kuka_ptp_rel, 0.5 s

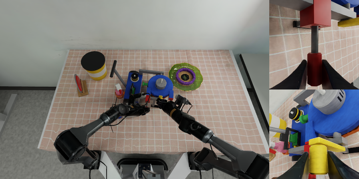R joints 45 69 -40 -48 17 107, 285 -91 190, 71 39 -59, -11 -76 -64, 24. L joints -39 88 -50 -58 24 9, 253 -12 122, 25 -65 -72, -12 -76 64, 18. Camera -42 36 947, 47 2 -88, 1 -100 -2

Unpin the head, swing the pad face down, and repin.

R: PTP_REL {A1 0.47, A2 -0.07, A3 0.09, A4 -3.21, A5 0.69, A6 3.26}
R: GRIP(0.2)
L: PTP_REL {A1 2.34, A2 3.08, A3 -3.82, A4 0.31, A5 2.18, A6 0.72}
L: GRIP(0.0)
